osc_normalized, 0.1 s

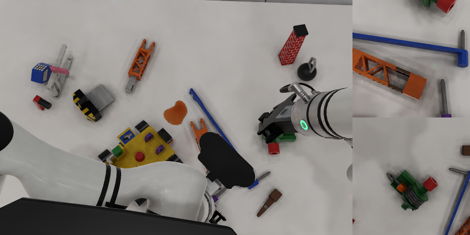R 330 -199 157, 34 17 -93, -69 72 -12, 0. L 213 -101 16, 17 -20 -96, -78 -63 0, 12. Camera 97 -34 756, 38 -2 -93, -4 -100 0

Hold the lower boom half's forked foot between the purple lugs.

[0.000, 0.000, 0.000, 0.000, 0.000, 0.000, 1.00, 0.000, 0.000, 0.000, 0.000, 0.000, 0.000, 0.98]
